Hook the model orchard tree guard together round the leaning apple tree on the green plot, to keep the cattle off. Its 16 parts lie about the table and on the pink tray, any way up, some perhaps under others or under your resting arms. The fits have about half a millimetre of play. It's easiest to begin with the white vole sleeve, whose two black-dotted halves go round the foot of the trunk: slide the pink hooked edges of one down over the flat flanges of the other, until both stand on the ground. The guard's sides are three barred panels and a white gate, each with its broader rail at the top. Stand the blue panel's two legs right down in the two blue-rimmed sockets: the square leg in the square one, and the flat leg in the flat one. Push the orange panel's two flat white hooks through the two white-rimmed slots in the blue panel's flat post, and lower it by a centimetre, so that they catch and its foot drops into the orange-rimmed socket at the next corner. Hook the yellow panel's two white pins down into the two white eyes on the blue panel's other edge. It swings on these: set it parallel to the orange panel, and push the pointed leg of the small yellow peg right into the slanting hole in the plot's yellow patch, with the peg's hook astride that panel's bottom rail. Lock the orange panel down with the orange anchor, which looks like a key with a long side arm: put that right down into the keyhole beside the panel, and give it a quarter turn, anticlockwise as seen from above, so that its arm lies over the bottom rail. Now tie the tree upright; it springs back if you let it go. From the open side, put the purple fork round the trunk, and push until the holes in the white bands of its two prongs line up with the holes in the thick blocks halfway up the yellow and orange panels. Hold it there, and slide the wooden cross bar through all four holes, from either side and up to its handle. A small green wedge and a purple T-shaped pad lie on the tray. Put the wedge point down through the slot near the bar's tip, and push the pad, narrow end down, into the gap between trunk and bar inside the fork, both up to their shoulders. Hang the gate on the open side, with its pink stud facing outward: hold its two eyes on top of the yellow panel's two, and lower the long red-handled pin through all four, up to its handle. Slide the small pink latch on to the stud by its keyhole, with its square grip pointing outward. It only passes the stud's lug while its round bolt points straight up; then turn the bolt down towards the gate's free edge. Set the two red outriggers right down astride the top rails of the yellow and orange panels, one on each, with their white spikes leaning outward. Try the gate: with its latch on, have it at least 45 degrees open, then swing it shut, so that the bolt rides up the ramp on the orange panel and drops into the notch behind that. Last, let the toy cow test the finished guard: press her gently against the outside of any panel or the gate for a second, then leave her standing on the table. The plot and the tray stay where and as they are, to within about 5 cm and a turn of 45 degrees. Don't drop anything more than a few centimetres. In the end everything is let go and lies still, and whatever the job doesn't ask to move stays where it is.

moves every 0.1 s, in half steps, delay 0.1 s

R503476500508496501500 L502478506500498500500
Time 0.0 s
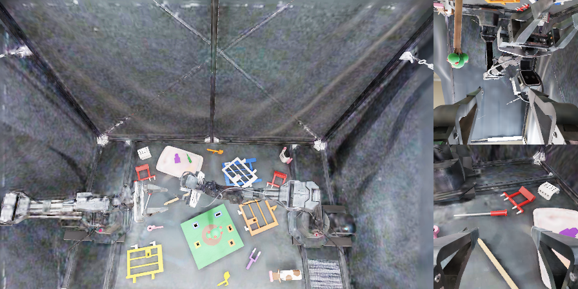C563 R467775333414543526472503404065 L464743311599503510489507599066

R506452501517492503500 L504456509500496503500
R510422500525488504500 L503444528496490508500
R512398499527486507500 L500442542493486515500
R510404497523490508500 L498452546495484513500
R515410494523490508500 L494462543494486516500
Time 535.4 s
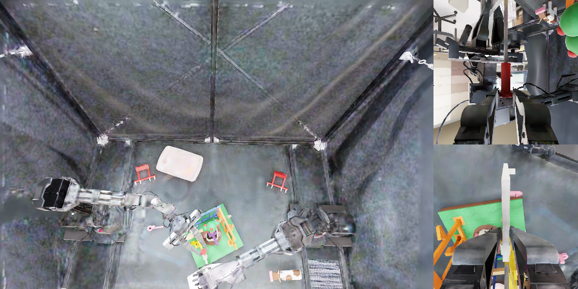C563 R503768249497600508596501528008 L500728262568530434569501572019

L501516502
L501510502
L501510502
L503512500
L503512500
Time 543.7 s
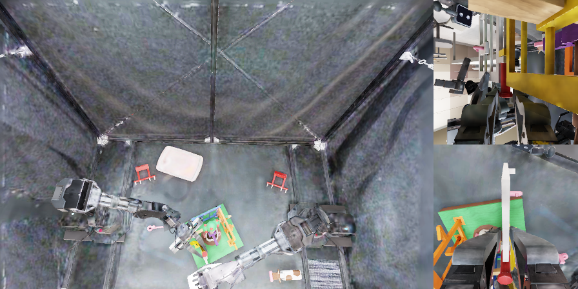C563 R503768249497600508596501528008 L500762261569530434569501572023

L500500500500500500517
L503490500
L503492500
L503492500
L503492500
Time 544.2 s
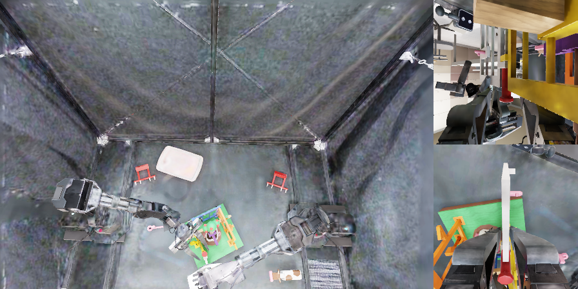C563 R503768249497600508596501528008 L499763261569531434569501572040

L503492500
L503492500
L503492500
L503492500
L503494500
L502494499
L502494499
L502494499
L502494499
L500494497
L500494497
L502494499
L500494497
L500494497
L500494497
L502494499
L500494497
L502494499
L500494497
L500494497
L500494497
L502494499
L502494499
L502494499
L500494497
L500494497
L502496499
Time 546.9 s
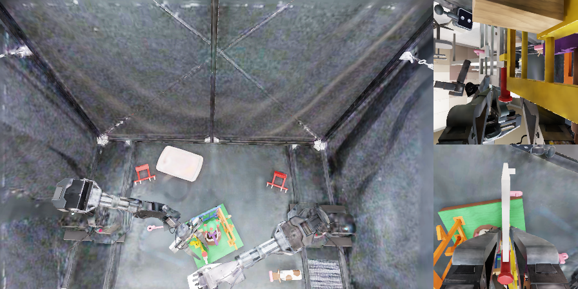C563 R503768249497600508596501528008 L500763262569530434569502573040

L502494499
L500494497
L502496499
L502494499
L500494497
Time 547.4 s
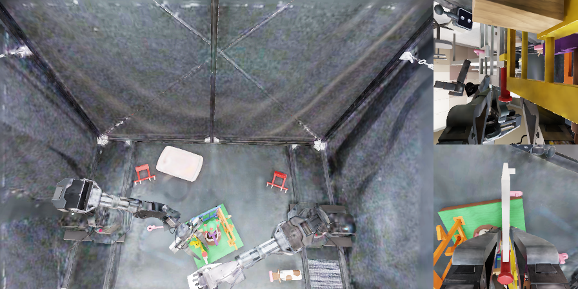C563 R503768249497600508596501528008 L500763262569530434569502573040

L502494499
L500496497
L502494499
L482488516
L464480533
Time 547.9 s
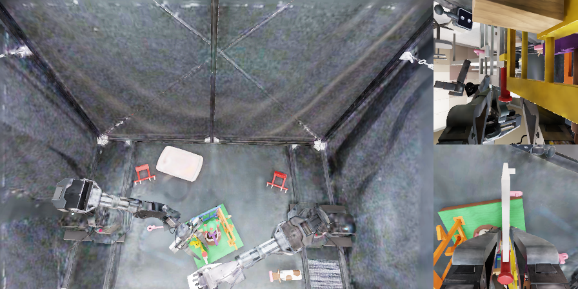C563 R503768249497600508596501528008 L499763262569530434569502572040

L447466543505504497500
L439458539509510496500
L452468522509510496500
L455488503517516493500
L452506485524524493500
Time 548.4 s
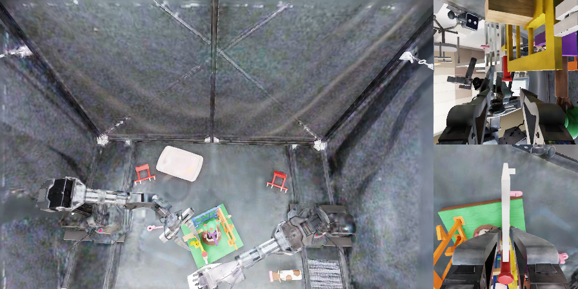C563 R503768249497600508596501528008 L489757269566532432573495569040

L450514479530530491500
L449518477532532490500
L450524479532532490500
L450528479533532491500
L449528480533534491500
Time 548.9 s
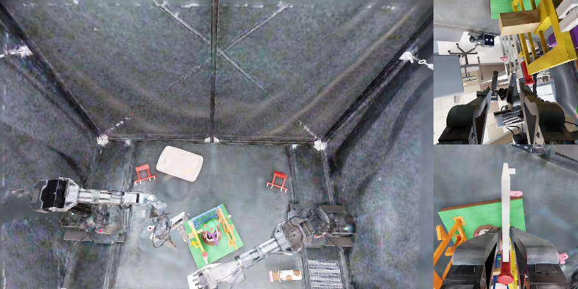C563 R503768249497600508596501528008 L479761266553545428585476548040

L450530482533534491500
L451532486532534490492
L452532488532536490492
L451532491530536491500
L453532492530534491500
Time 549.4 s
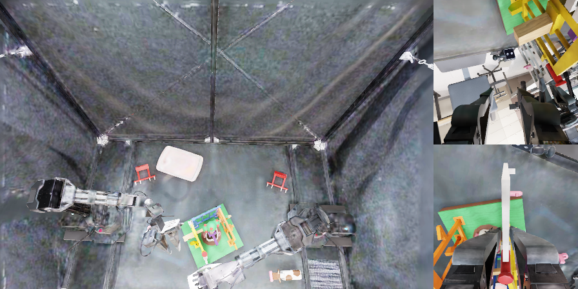C563 R503768249497600508596501528008 L470766264540557429590462520033

L453534497530534491500
L454532501531536492500
L454534504530536493500
L456534507530536493500
L460532509529536492500
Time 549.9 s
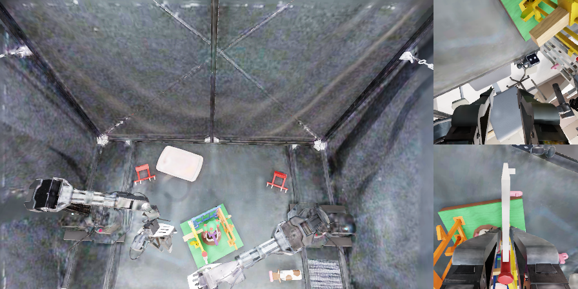C563 R503768249497600508596501528008 L460774266525572436588455484032

L458532510530536493500
L459532515530536493500
L460532516530536493500
L462530522528536495500
L463530524528536495500
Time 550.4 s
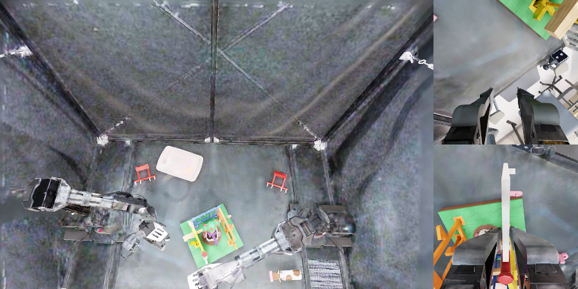C563 R503768249497600508596501528008 L452780270514584448576457451032

L465530527528536495500
L467528529529538496500
L469528532529538496500
L471526535529538496500
L474526539529536496500
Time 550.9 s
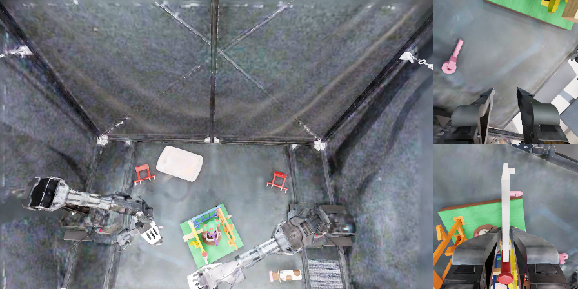C563 R503768249497600508596501528008 L446785277506593465557468424032

L475526540530536498500
L477524541530538498500
L480524541530538498500
L481524543529538499500
L483524542529536499500
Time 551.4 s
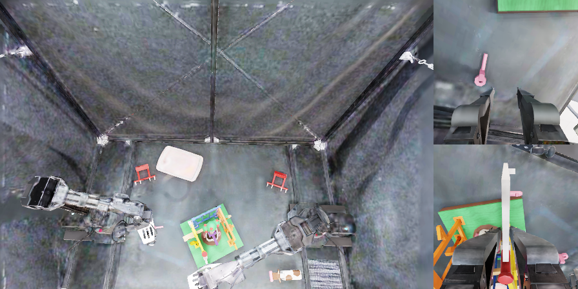C563 R503768249497600508596501528008 L442789286502599483536483408032

L489518530520524500500
L491520519514518500500
L493524515510514500500
L495526511508514501500
L494526509507512503500
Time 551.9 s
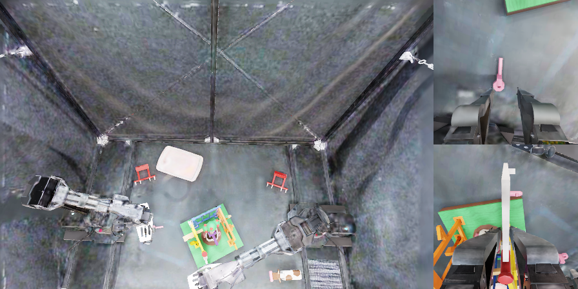C563 R503768249497600508596501528008 L440793292502600495521495402032

L495524506507510503500
L495522506507510503500
L493522507507510503500
L493520507507510503500
L495516503506506501500
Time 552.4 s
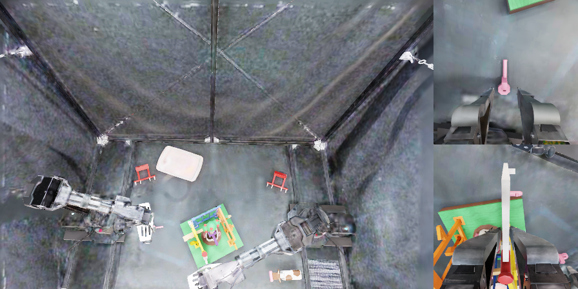C563 R503768249497600508596501528008 L440796293501600499517498401032

L496512501504506502500
L494508499
L494508499
L494506499
L494508499
L494506499
L494506499
L496506498
L496506498
L496506498
L496506501
L496506501
L496506498
L496506498
L497504500
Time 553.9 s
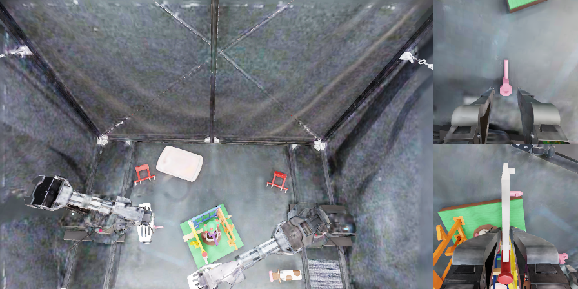C563 R503768249497600508596501528008 L440797294501600500514500401032

L497504500
L497506500
L497504500
L497504500
L497504500
L497504500
L497504500
L496504501
L497504500
L497504500
L497504500
L497504500
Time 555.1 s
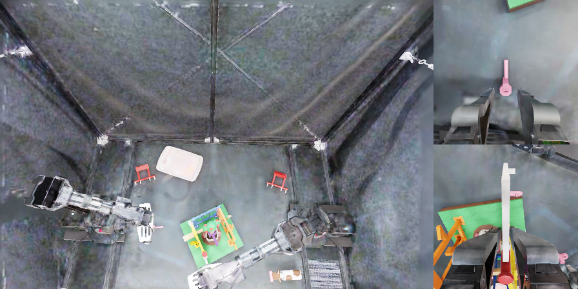C563 R503768249497600508596501528008 L440797294501600500514500401032

hold
L497504500
L497504500
L497504500
L497504500
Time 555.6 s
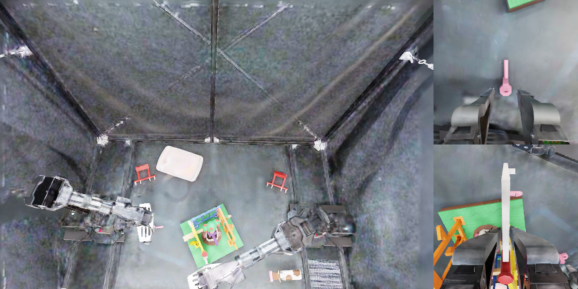C563 R503768249497600508596501528008 L440797294501600500514500401032

L497504500
L497504500
L497504500
L497504500
L497504500
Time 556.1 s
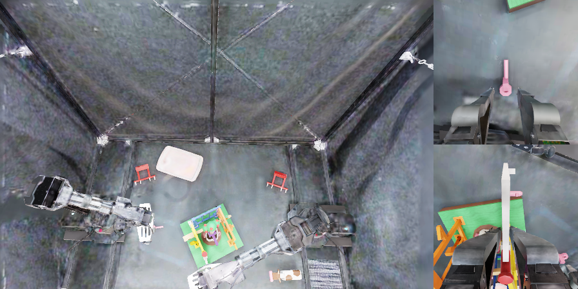C563 R503768249497600508596501528008 L440797294501600500514500401032

L497504500
L497504500
L497504500
L497504500
L497504500
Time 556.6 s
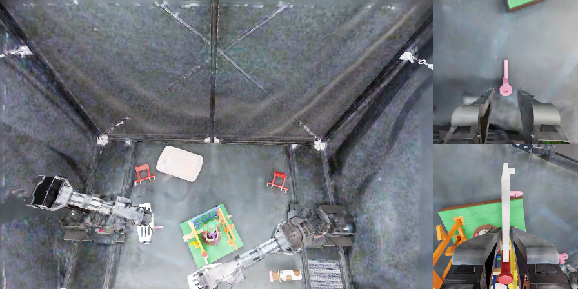C563 R503768249497600508596501528008 L440797294501600500514500401032

L497504500
L497504500
L497504500
L497504500
L497504500
L497504500
L497504500
L497504500
L497504500
L497504500
L497504500
L497504500
L497510500
L496516501
L497516500
L497518500
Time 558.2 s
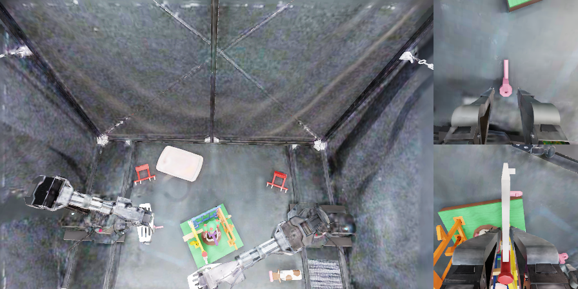C563 R503768249497600508596501528008 L440799294501600500514500401032

L497520500
L496516501
L496516501
L496518501
L497516500
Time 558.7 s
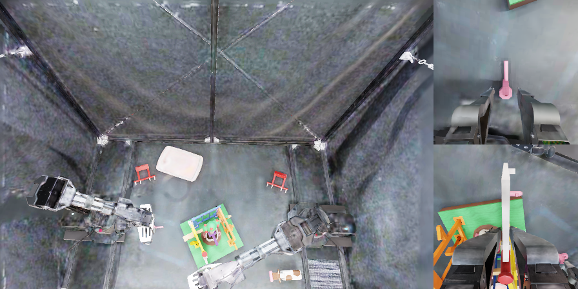C563 R503768249497600508596501528008 L440801294501600500514500401032

L497518500
L496520501
L496516501
L497516500
L497518500
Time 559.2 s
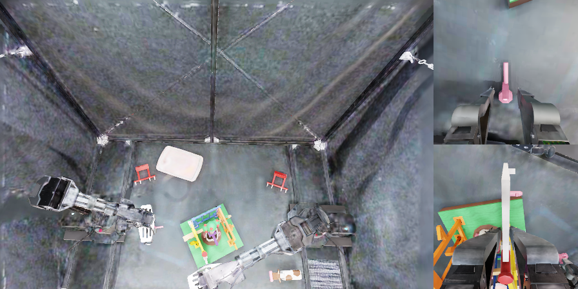C563 R503768249497600508596501528008 L440804294501600500514500401032

L496516501
L496516501
L496512501
L496508501
L494506499
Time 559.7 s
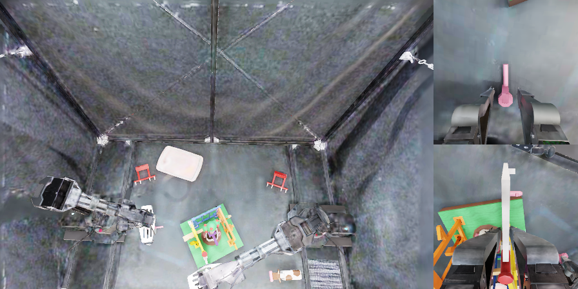C563 R503768249497600508596501528008 L440806293501600500513500401032

L496506501
L496506501
L496504501
L493504500
L494504502
L496504501
L496504501
L496504501
L496504501
L496504501
L496504501
L497504500
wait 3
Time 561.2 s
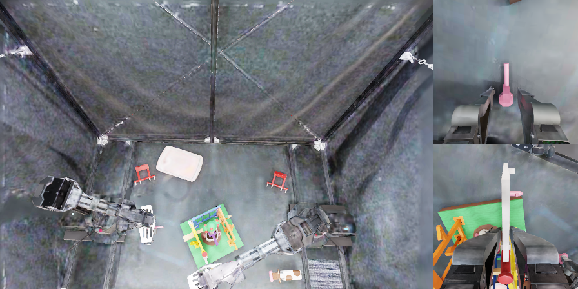C563 R503768249497600508596501528008 L439807294501600501513500401032

L497500500500500500468
L499500498500500500468
L502500499500500500483
L502498499500500500492
L502498499500500500492
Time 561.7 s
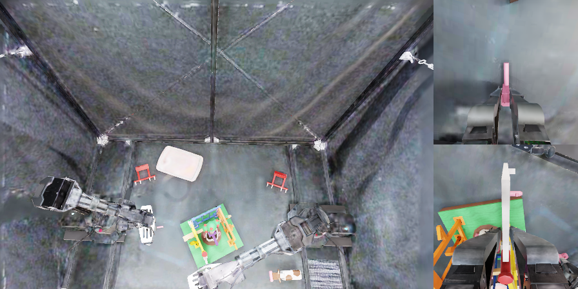C563 R503768249497600508596501528008 L439807294500600501513501401009

L502498499500500500492
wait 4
L502474499
L502450499
L517422496505498494492
L530406491511498487492
L536428484513500483492
L533456484511500485492
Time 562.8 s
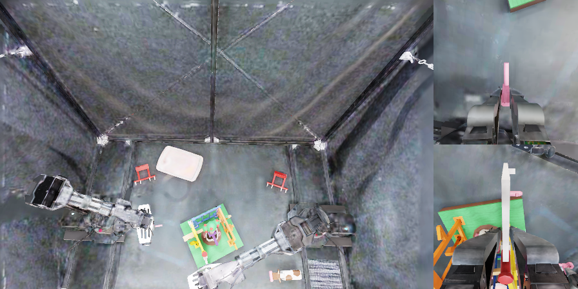C563 R503768249497600508596501528008 L441794293503600507515506401009

L530476486510500486492
L527482490508500487492
L525484490505502487492
L525484490503502488492
L526484489505500489492
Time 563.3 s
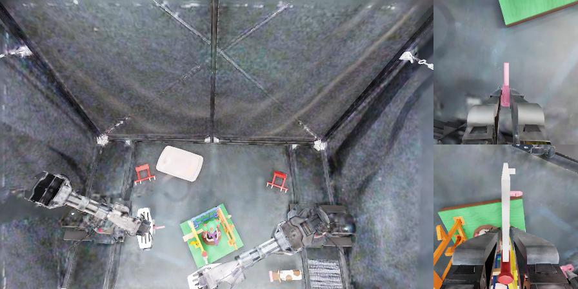C563 R503768249497600508596501528008 L444791291510599513516511402009

L525484490505500489492
L519488492501500492492
L514492495
L512492496
L512492496
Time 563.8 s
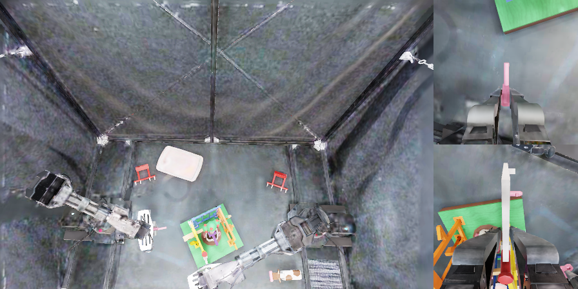C563 R503768249497600508596501528008 L446790289513598515516512402009

L510492497
L510492497
L510492497
L510492497
L510492497
L510492497
L506496498
L504498499
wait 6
L510496490504500495492
L520492480508500487492
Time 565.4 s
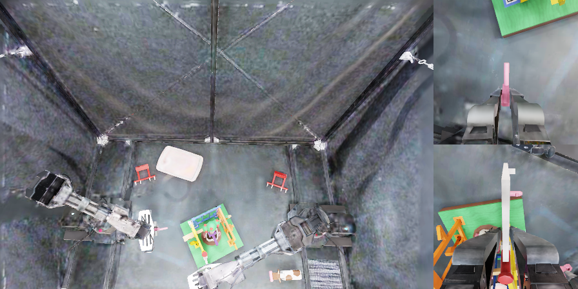C563 R503768249497600508596501528008 L448789289515598515518512402009

L528490467507502483492
L528490460505504479492
L533486447506506474492
L537486434505506469492
L533486440505508472492
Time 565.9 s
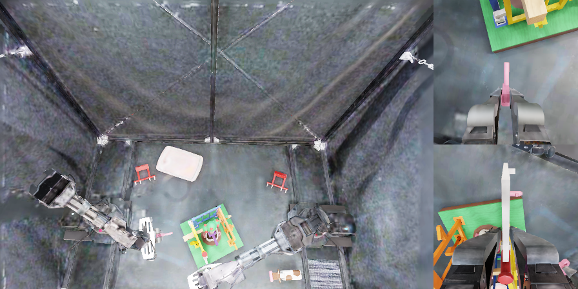C563 R503768249497600508596501528008 L454787280532593519520513403009

L533486437505506472492
L537486434507504468492
L530488439505506472492
L533488440508504470492
L541484441510500463492
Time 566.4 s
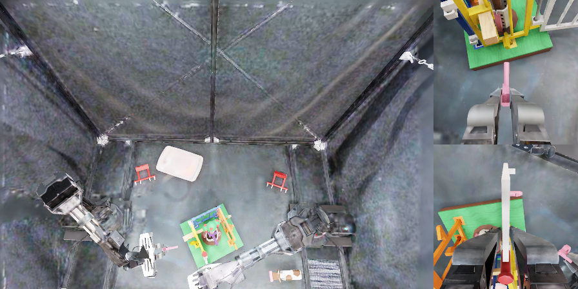C563 R503768249497600508596501528008 L461784268550584521522512403009

L546480440514500461492
L546476445515500460492
L547474456517498458492
L548474463517496458492
L546472467517496458492
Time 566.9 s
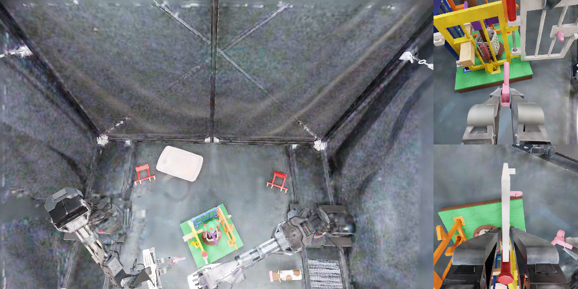C563 R503768249497600508596501528008 L471781257570564531530514405009

L545468470516498457492
L543466467513500456492
L540464464510502456492
L536466454507504455492
L534470451506506454492
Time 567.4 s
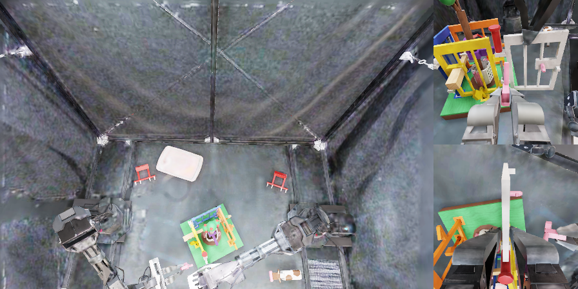C563 R503768249497600508596501528008 L482776250586533539537511408009

L529472447503510456492
L526476450501512460492
L518480460501512470492
L518484470499510478492
L516488478498508484492
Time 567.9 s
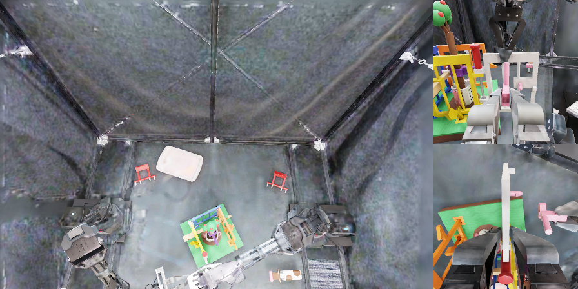C563 R503768249497600508596501528008 L487774242593511534534504406009

L518488484497506485492
L519488492498504487492
L518488494499504488492
L517490496499502488492
L517488496499502488492
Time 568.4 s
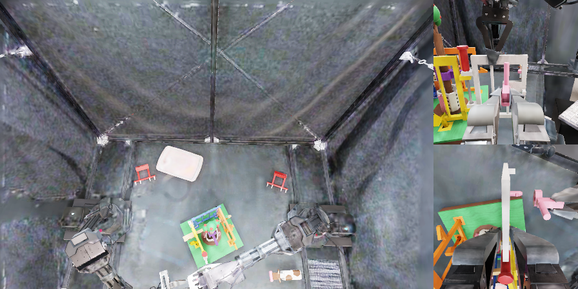C563 R503768249497600508596501528008 L490775238595504530530501404009

L513486498497502490492
L507486500497502492492
L504486502
L501484502
L502484503
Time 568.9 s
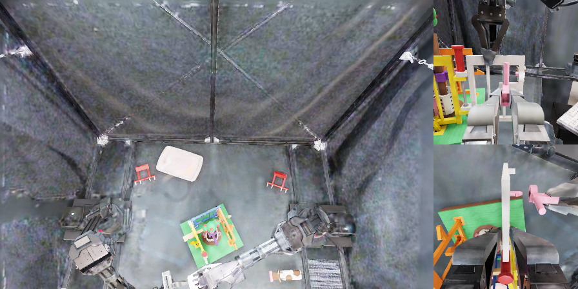C563 R503768249497600508596501528008 L492775237596501528528499404009

L502484503
L501484502
L502484503
L501484502
L501484502
L500486503
L500486503
L501488502
L500488503
L500488503
L501488502
L501490502
L500488503
L500488503
L500488503
L500488503
L501488502
L501490502
L500488503
L500490503
L501490502
L500488503
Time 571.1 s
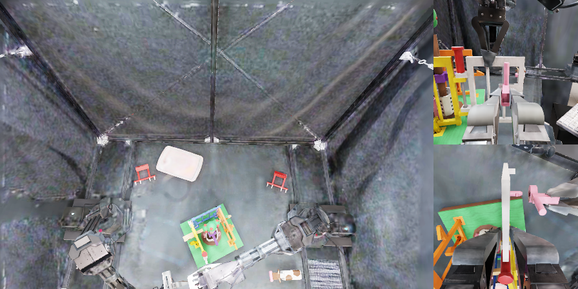C563 R503768249497600508596501528008 L492775237596500528528499404009

L501488502
L501488502
L500488503
L501488502
L501488502
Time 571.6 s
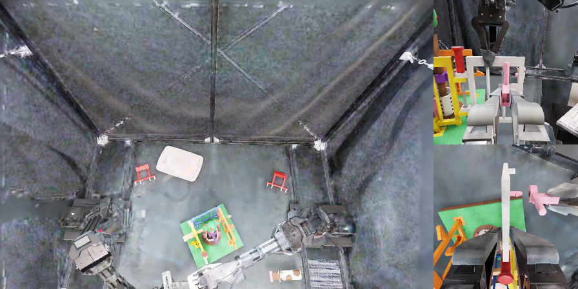C563 R503768249497600508596501528008 L492775237596500528528499404009

L501488502
L501488502
L501488502
L500490503
L500490503
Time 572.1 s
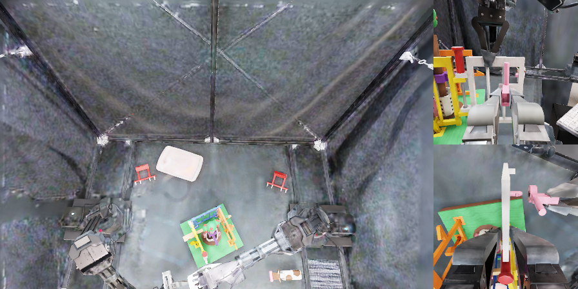C563 R503768249497600508596501528008 L493774237596500528528499404009

L500494503
L498494501
L498494501
L498496501
L498494501
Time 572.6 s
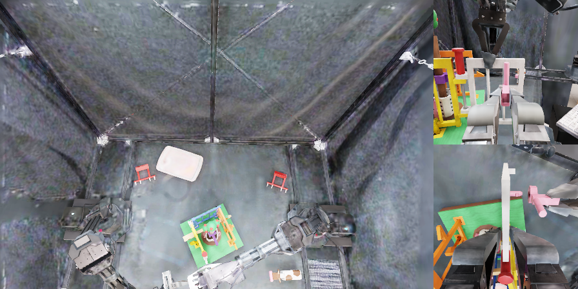C563 R503768249497600508596501528008 L493774237596500528528499404009

L500496503
L498496501
L498494501
L498496501
L502500503
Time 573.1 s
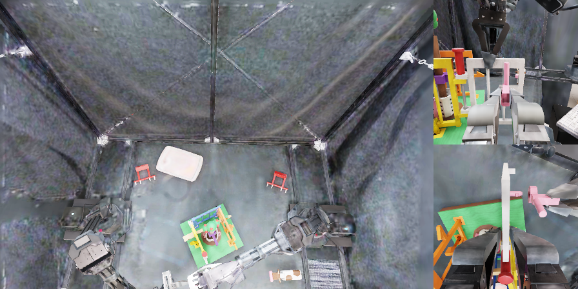C563 R503768249497600508596501528008 L493774237596499528528498404009

L503504505
L505506504
L504510502
L504512502
L502514503502498499492
L501516502
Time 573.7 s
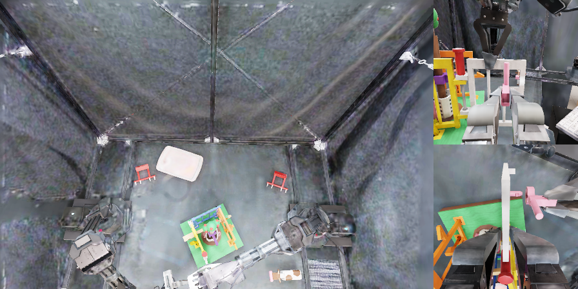C563 R503768249497600508596501528008 L494774238596499529529497404009

L503514500
L503512500
L503510500
L500508500
L500510500
L500510500
L500510500
L500510500
L500510500
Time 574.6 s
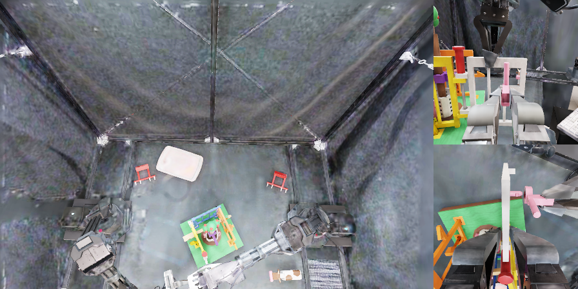C563 R503768249497600508596501528008 L494775238596498529529497404009

L500508500
hold
hold
hold
hold
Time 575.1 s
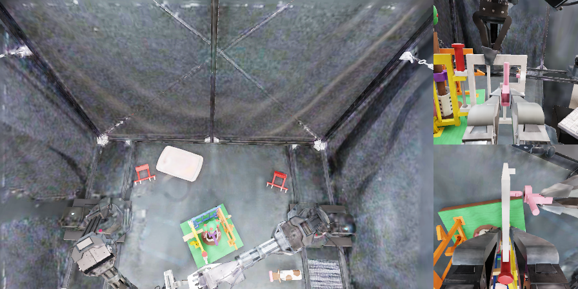C563 R503768249497600508596501528008 L494776238596498529529498404009

hold
L503500500
L506498501
L510498503
L511500505
L512500503
L514502502
L515500504
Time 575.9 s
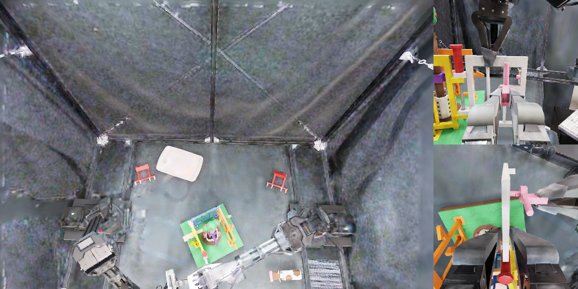C563 R503768249497600508596501528008 L496776239596498529529497404009

L516502506
L516502506
L513500505
L513500505
L511500505
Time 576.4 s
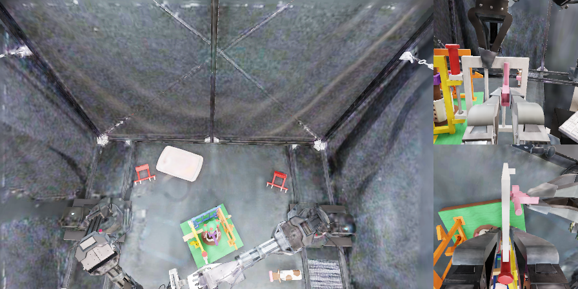C563 R503768249497600508596501528008 L499776240596498529529497404009

L511500505
L512500503
L507502503
L506500505
L505502504
L507500503
L505502504
L505502504
L505500504
L505500504
L505500504
L505500504
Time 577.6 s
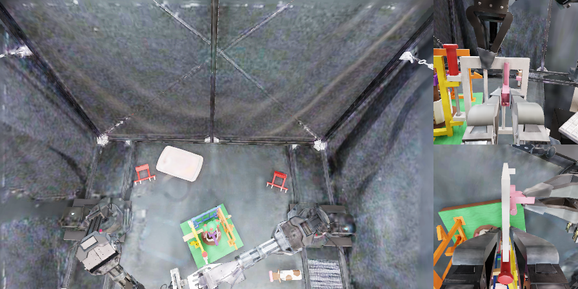C563 R503768249497600508596501528008 L500776240596498529529497404009

L506502505
L506500505
L500500500
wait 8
L502502499515500504492
L502502496529500509492
L502504496538500512492
L503504493539500514492
L503504493539500514492
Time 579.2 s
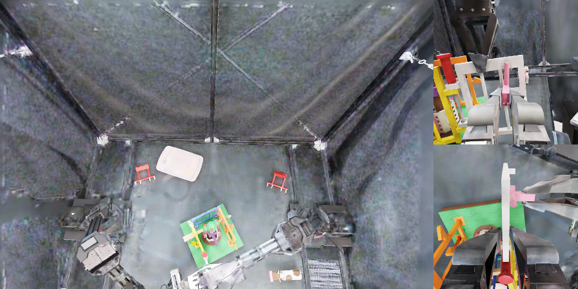C563 R503768249497600508596501528008 L500776239596498528528516405009

L502504496538498512492
L503504493540500511492
L502506496541500513492
L502506496541500513492
L502506496539498514492
